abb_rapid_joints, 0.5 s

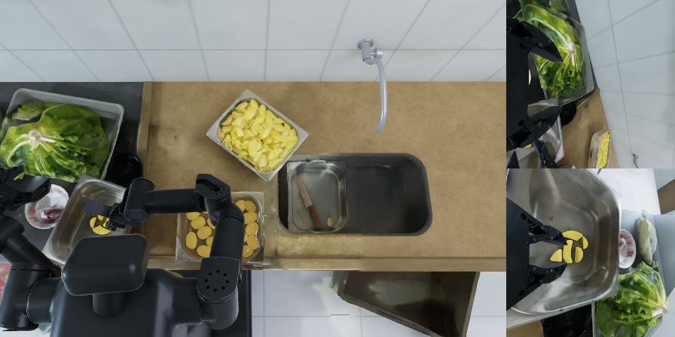R joints -59 -3 93 -95 -78 51 -27, 253 243 245, 11 54 -84, 97 -25 -4, 46. L joints 3 8 46 -130 -31 46 -91, 385 435 419, 76 -32 -57, -41 -91 -4, 103. Camera 89 -307 1548, 26 0 -96, 0 -100 0
T_ROB_R: MoveAbsJ [-59.3,-3.0,92.8,-95.3,-77.9,50.7,-27.0], vmax, fine, tool0;
T_ROB_R: g_MoveTo 46.1;
T_ROB_L: MoveAbsJ [2.8,8.0,46.2,-130.0,-30.6,45.5,-90.7], vmax, fine, tool0;
T_ROB_L: g_MoveTo 103.0;

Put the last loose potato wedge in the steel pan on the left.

T_ROB_R: MoveAbsJ [-65.7,-6.7,81.2,-108.1,-99.4,61.3,-42.7], vmax, fine, tool0;
T_ROB_R: g_MoveTo 49.9;
